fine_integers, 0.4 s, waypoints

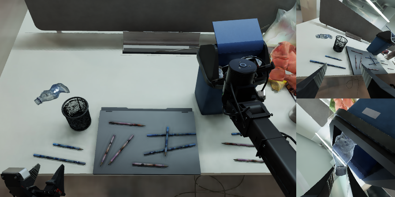R 529 -274 312, 91 -36 -22, 14 74 -65, 24. L 236 273 129, 96 -20 -18, -11 -91 40, 88. Camera -4 -2 856, 57 0 -82, 5 -100 3
52856,-27397,31179,-3311,18381,-7875,2409,23600,27291,12876,21371,2380,17062,8780

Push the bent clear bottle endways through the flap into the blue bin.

53967,-27441,29736,-3402,18456,-7922,0,23601,27291,12884,21371,2379,17063,8780
